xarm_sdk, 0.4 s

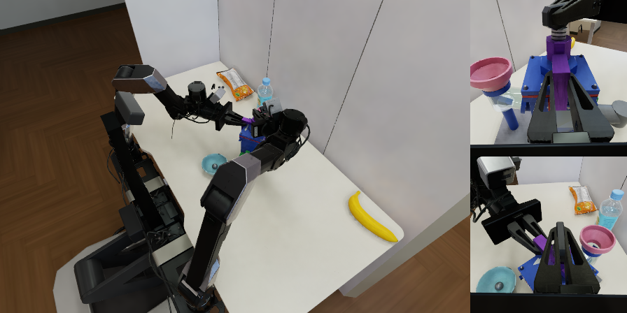R 396 -32 240, 10 99 -11, 99 -11 0, 8. L 371 3 188, 56 -83 0, -83 -56 0, 16. Camera -15 -563 831, 34 54 -77, 85 -53 0
right.set_servo_cartesian([395.9, -32.2, 240.4, 179.9, -83.7, 84.1])
right.set_gripper_position(68)
left.set_servo_cartesian([370.9, 2.6, 188.1, -27.0, -89.7, 151.4])
left.set_gripper_position(138)

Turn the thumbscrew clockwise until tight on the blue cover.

right.set_servo_cartesian([396.2, -32.5, 239.6, 176.5, -83.7, 71.2])
right.set_gripper_position(0)
left.set_servo_cartesian([371.0, 2.6, 188.1, 22.7, -89.7, 101.7])
left.set_gripper_position(0)
